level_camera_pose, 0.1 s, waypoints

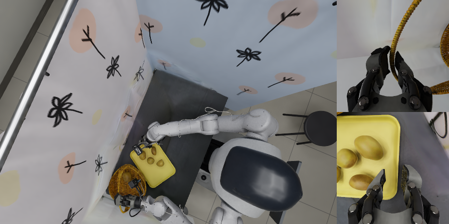R -167 1311 -87, -43 81 -39, -60 6 80, 32. L -279 1066 -361, -98 18 10, 18 98 2, 8. Camera 1371, 0 99 11, 100 0 0
R458828228457581461440506580032 L430766160402518510518598502008

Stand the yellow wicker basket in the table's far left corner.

R458828229457581461440506580032 L430766159402517510517598501000
